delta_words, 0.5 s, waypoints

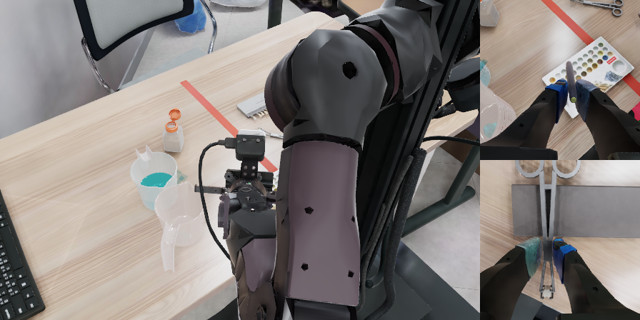R 259 719 679, -39 90 19, 44 0 90, 8. L 19 605 507, 6 59 81, 100 1 -8, 6. Camera 748, 0 74 67, 100 0 0

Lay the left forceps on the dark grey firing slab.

R left 1 down 3 away 1 tipleft 1 open 18 L tipaway 0 close 6
